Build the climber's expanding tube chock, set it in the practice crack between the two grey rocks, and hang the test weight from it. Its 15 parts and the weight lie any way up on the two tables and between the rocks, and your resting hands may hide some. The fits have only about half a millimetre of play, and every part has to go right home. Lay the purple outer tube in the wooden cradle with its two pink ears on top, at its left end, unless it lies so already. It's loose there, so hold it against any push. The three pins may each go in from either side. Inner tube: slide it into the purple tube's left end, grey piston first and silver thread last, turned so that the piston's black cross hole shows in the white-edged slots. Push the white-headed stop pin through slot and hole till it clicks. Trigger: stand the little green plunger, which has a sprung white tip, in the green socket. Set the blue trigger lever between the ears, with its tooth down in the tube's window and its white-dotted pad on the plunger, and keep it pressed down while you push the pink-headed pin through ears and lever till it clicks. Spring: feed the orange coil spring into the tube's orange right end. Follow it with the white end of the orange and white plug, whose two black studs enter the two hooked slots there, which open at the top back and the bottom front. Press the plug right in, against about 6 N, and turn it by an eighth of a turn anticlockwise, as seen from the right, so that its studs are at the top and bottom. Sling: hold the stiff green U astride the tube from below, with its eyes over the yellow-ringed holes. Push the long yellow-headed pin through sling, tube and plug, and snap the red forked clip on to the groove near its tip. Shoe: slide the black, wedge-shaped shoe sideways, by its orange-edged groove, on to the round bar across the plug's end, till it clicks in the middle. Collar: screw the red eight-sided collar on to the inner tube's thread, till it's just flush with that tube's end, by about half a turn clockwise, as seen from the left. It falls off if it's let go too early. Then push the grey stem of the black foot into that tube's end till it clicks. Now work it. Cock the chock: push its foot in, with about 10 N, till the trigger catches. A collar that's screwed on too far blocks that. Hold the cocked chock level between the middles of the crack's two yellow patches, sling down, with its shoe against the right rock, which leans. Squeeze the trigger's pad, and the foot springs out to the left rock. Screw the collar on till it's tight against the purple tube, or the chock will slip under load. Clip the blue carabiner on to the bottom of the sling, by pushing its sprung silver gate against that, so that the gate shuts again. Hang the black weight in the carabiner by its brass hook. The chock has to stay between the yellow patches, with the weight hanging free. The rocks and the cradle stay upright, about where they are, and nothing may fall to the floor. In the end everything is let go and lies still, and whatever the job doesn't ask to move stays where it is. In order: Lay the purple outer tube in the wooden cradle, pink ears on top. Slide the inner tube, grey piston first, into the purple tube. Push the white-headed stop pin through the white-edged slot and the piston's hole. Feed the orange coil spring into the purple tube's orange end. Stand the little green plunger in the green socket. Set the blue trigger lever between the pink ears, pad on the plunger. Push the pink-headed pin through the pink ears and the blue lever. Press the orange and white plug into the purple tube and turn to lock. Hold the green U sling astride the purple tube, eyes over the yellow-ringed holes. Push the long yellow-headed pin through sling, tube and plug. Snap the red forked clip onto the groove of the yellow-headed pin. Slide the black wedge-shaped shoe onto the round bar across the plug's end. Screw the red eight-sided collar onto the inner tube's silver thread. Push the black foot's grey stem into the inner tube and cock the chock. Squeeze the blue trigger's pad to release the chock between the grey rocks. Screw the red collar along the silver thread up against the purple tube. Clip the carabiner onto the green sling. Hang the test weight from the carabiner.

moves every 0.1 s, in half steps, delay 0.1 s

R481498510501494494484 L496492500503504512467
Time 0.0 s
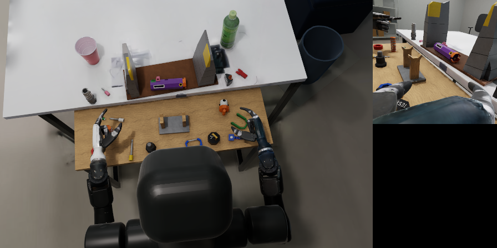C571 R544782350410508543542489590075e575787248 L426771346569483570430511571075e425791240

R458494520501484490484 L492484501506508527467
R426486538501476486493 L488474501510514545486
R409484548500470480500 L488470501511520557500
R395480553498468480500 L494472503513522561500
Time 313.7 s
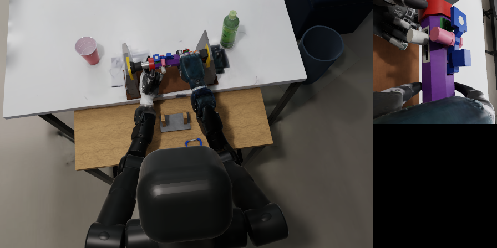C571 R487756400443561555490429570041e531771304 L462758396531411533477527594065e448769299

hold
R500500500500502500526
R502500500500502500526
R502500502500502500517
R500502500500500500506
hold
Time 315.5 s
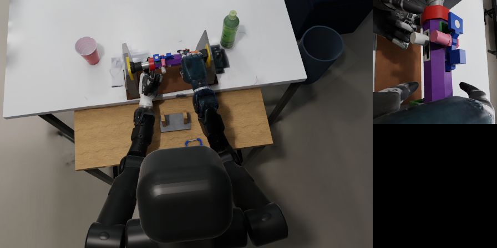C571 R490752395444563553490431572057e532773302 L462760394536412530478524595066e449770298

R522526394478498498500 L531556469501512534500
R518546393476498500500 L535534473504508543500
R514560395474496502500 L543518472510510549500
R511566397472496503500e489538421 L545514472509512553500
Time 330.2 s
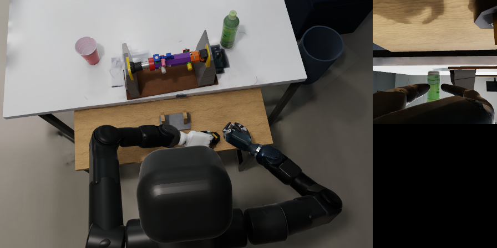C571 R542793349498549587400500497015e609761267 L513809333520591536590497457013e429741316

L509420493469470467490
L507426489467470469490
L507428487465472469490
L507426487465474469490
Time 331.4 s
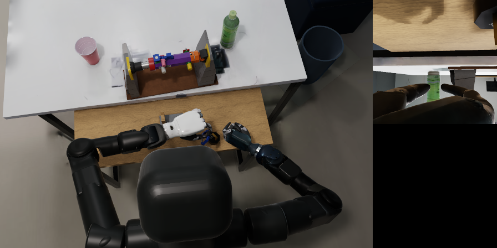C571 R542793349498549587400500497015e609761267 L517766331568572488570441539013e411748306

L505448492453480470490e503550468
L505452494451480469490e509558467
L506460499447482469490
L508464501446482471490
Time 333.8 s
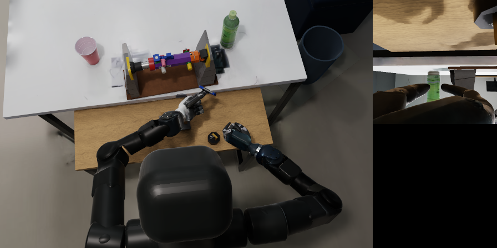C571 R542793349498549587400500497015e609761267 L513769376579476557489586550013e433759307

L462526561472462481490e527494509
L458528560474460482490e527492509
L453532556477460484490
L449534554478460482490
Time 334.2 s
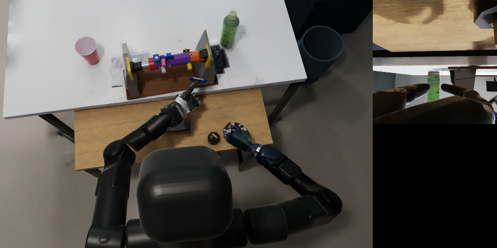C571 R542793349498549587400500497015e609761267 L504776388556482581490595529013e439759308

L451542548478460482490
L452544546481460484490
L478528542487474489490
L498510540493486493490
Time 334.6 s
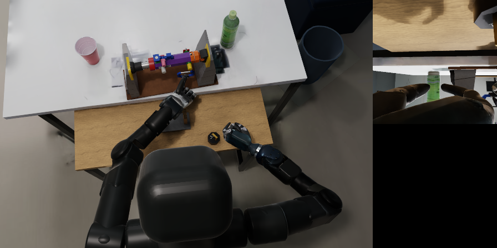C571 R542793349498549587400500497015e609761267 L494785397530490595494599512013e445759308

L508494525498494498490
L509488509
L506492503
L502496500
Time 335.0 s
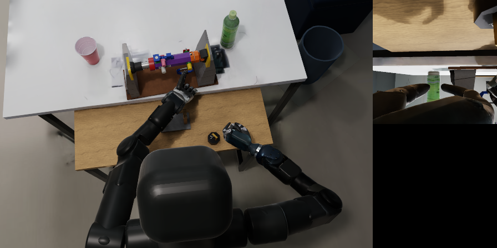C571 R542793349498549587400500497015e609761267 L494786401525492596495599509013e450755310

L504496500
L504496500
L502496500
L504496500
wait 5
L502492500500498502490
L502484498
L502480498501498506490
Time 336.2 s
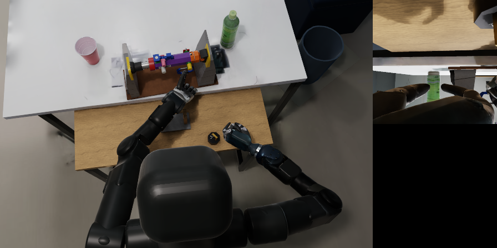C571 R542793349498549587400500497015e609761267 L494785401525492597495599509013e451755310

L500480498501496506490
L496480500
L496478502
L498480502
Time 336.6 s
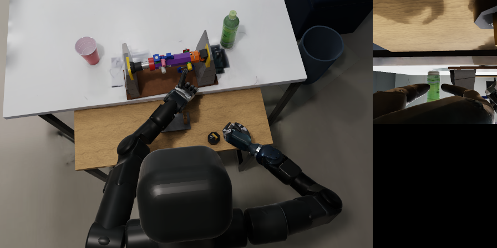C571 R542793349498549587400500497015e609761267 L495781401524493597493599509013e451754311

L498484502
L498480502
L498476502
L496474504
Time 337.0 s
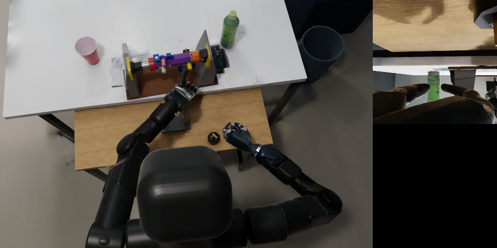C571 R542793349498549587400500497015e609761267 L495778401524493597492599509013e450753312

L494474503e485482511
L492486501503500490490e478496504
L488496499505502484490
L484508497504500478490
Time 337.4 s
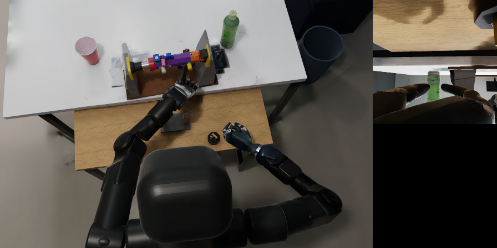C571 R542793349498549587400500497015e609761267 L495774401524490597497599511013e448752312

L482516496502498476490
L486512497501500486490
L492510497
L496504498
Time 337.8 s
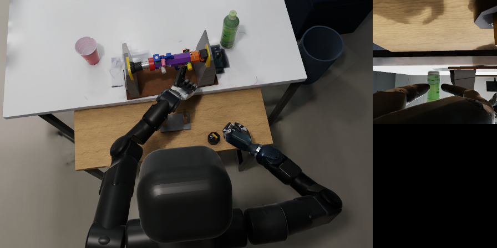C571 R542793349498549587400500497015e609761267 L493776401522486596509599512013e445755310

hold
hold
L496502500
hold
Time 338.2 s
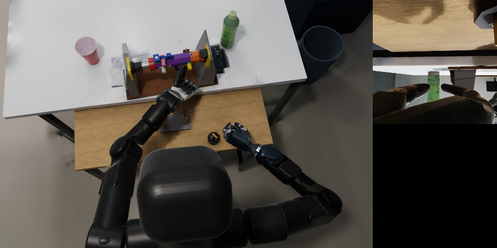C571 R542793349498549587400500497015e609761267 L493776401523486596509599513013e444756310

hold
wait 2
L502504500501500490490
L506508501504498480490
L504514500505498468490
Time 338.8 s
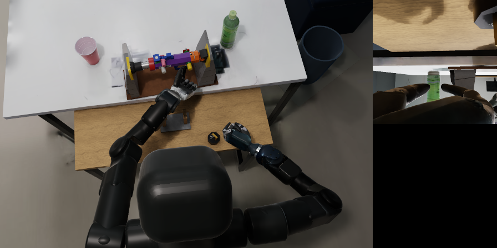C571 R542793349498549587400500497015e609761267 L493775401522483596514598514013e444757309

L504520500506498460490
L504522498506498456490
L506522499504498456490
L510518499504500456490
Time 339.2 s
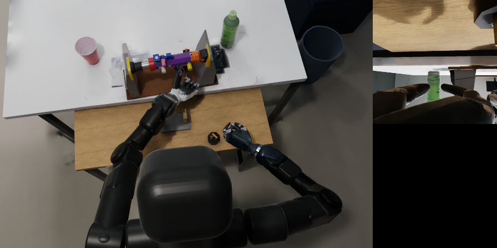C571 R542793349498549587400500497015e609761267 L495776402515472595540589520013e445762306

L510514499506500458490
L510514501506498460490
L510514501504498460490
L512508501503500470490
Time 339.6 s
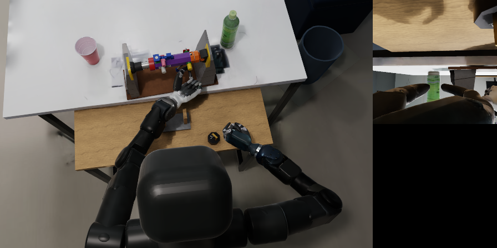C571 R542793349498549587400500497015e609761267 L497777402505464593565572524013e448765303

L510504501502500480490
L506502501501500490490
L504500502
hold
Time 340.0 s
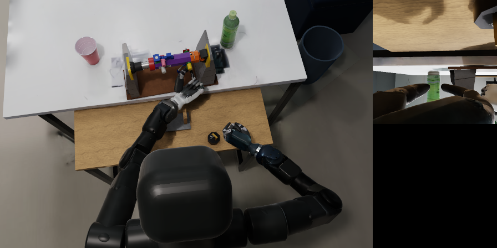C571 R542793349498549587400500497015e609761267 L498778402501462593574563525013e451765303

hold
hold
hold
L502500500500500500522
L502500500500500500522
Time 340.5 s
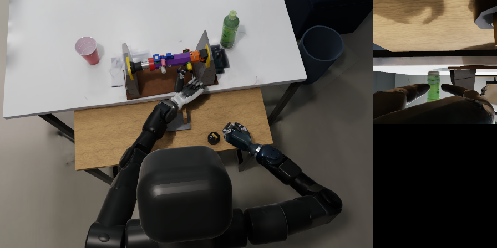C571 R542793349498549587400500497015e609761267 L498778402501462593574563525013e451764303

L502500500500500500513
L500500500500500500505
hold
hold
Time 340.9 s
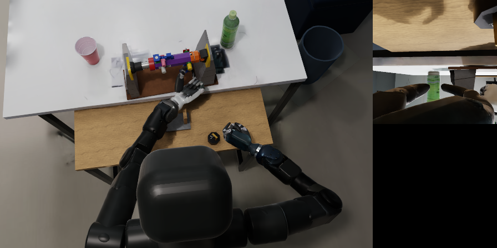C571 R542793349498549587400500497015e609761267 L499778402501462593574563525025e451764303

hold
L496502500
L490504499498498502500
L492504499
L496502500
L496504500
L496502500
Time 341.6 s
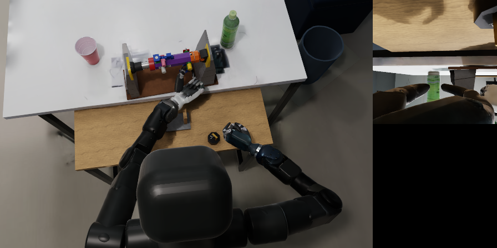C571 R542793349498549587400500497015e609761267 L498778402501462593574563525025e451765303

L496502500
hold
hold
hold
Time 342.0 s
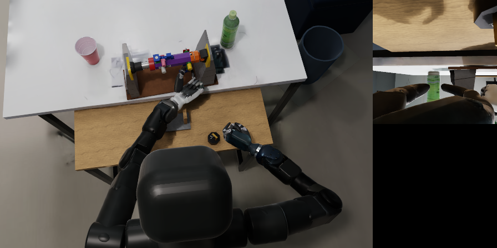C571 R542793349498549587400500497015e609761267 L498778402501463593573563525025e451765303

hold
R500500500500500500540 L501502490
R500500500500500500540 L504504478
R500500500500500500535 L498504460502500502500
R500500500500500500521 L493504447504498502500
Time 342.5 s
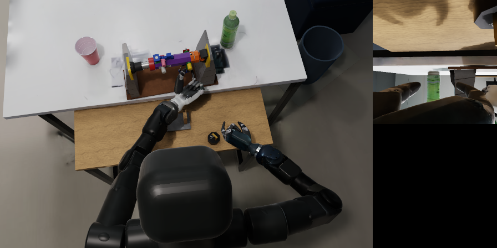C571 R542793349498549587400500497055e609761267 L498778400500463593574563526025e449768300

R500500500500500500510 L465494443512492503500
L443488443518488506500
L414480452521486510500
L397476461523484512500
